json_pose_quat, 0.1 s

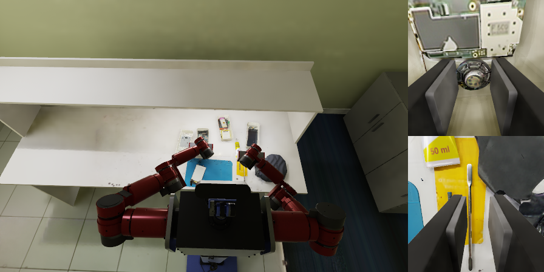R 450 -206 72, 21 -1 -98, -5 -100 0, 17. L 539 84 17, 26 -5 -97, -5 -100 3, 26. Camera -160 43 1329, 53 2 -85, 3 -100 -1
{"right": {"position": [0.450, -0.206, 0.072], "rotation": [0.004, 0.994, -0.026, 0.105], "gripper": 0.017}, "left": {"position": [0.539, 0.084, 0.017], "rotation": [0.020, 0.991, -0.025, 0.130], "gripper": 0.026}}

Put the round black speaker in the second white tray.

{"right": {"position": [0.451, -0.206, 0.072], "gripper": 0.015}, "left": {"position": [0.538, 0.084, 0.018], "rotation": [0.019, 0.991, -0.025, 0.130], "gripper": 0.019}}
